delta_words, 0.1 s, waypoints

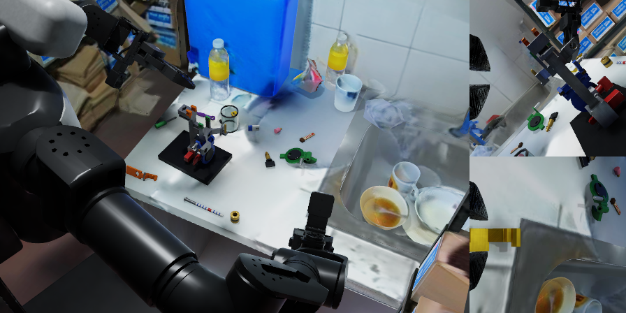R 187 1023 638, 19 71 68, 96 0 -27, 33. L -117 877 1006, 79 26 -55, 25 68 69, 13. Camera 1068, 0 76 65, 100 0 0

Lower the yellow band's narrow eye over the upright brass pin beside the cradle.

R right 9 down 31 away 30 tipaway 0 open 1 L away 1 tipaway 0 close 1
